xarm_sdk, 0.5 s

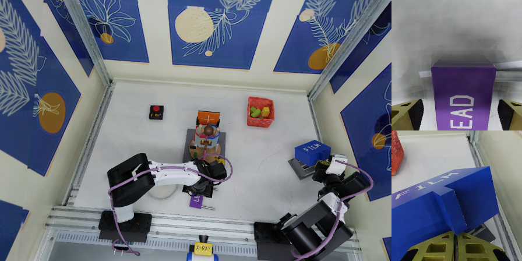R 271 -477 123, 89 -11 -43, -12 -99 1, 0. L 145 28 18, 6 0 -100, -12 -99 -1, 66. Camera -119 40 946, 52 2 -85, 7 -100 2
right.set_servo_cartesian([270.9, -477.4, 122.8, 179.0, -64.3, -5.7])
right.set_gripper_position(0)
left.set_servo_cartesian([145.0, 27.9, 18.3, -179.5, -3.4, -7.0])
left.set_gripper_position(601)

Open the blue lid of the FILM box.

right.set_servo_cartesian([319.9, -467.2, 155.9, 176.3, -65.0, -7.5])
left.set_servo_cartesian([145.8, 25.7, 15.7, -180.1, -3.7, -7.0])
left.set_gripper_position(613)
